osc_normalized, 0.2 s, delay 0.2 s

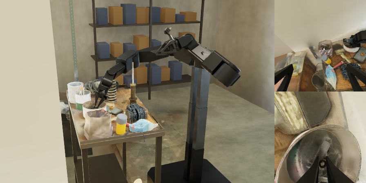R 670 64 66, 48 18 -86, 86 -31 42, 13. L 349 303 436, 93 0 -37, -12 -95 -30, 99. Camera 975 1695 767, -31 -89 -34, -94 33 0

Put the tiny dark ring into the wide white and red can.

[0.000, 0.001, -0.006, -0.001, 0.004, 0.000, 0.51, 0.000, 0.000, 0.000, 0.000, 0.000, 0.000, -0.98]
